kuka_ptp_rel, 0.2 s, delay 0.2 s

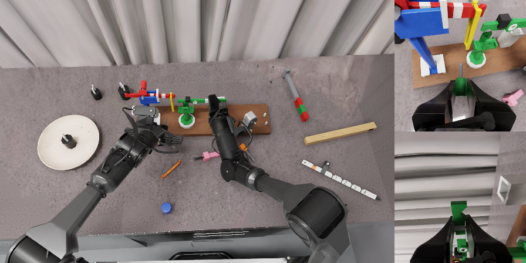R joints 41 106 -57 34 -52 70, 463 -51 144, 98 21 2, 1 6 -100, 15. L joints -29 88 -71 13 38 -27, 378 105 120, 61 -19 -77, -22 -97 7, 15. Camera 2 9 852, 45 -1 -89, -3 -100 0

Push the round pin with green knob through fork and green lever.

R: PTP_REL {A1 0.71, A2 0.63, A3 -0.66, A4 0.83, A5 -0.26, A6 -0.59}
R: GRIP(0.0)
L: GRIP(0.0)
